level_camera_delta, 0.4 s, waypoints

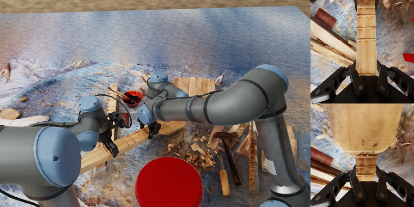R -43 983 897, -19 97 -17, 64 -1 -77, 61. L -193 956 773, 14 98 11, 64 0 -77, 62. Camera 1049, 0 66 75, 100 0 0

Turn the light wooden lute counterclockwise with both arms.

R500499493500487501460 L515500476501487500459
